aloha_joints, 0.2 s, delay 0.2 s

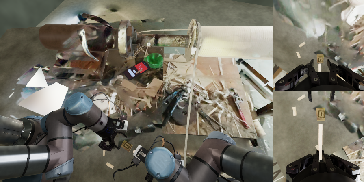R joints 144 -92 143 -142 -90 172, 86 -51 19, 0 0 -100, 89 -45 0, 14. L joints 21 -100 153 -160 -108 46, 167 112 57, -19 -37 -91, 90 -45 -1, 55. Camera 56 -22 759, 47 12 -87, 12 -99 -7
[0.370, -1.754, 2.675, -2.786, -1.878, 0.798, 0.63, 2.519, -1.598, 2.493, -2.472, -1.570, 2.995, 0.16]

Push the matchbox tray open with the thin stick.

[0.325, -1.568, 2.709, -3.030, -1.864, 0.743, 0.63, 2.519, -1.598, 2.493, -2.471, -1.570, 2.994, 0.15]
